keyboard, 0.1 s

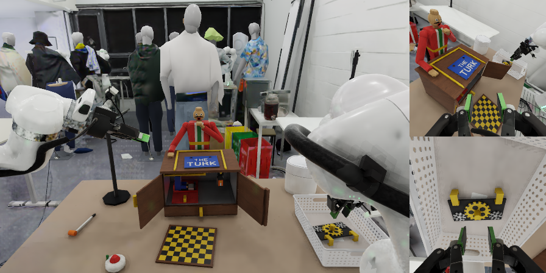R 445 531 738, -6 97 26, -98 -1 -20, 40. L -192 269 761, 83 44 34, 50 -32 -80, 42. Camera 623, 0 33 94, 100 1 0

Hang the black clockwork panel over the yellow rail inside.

R> f2 L> x1
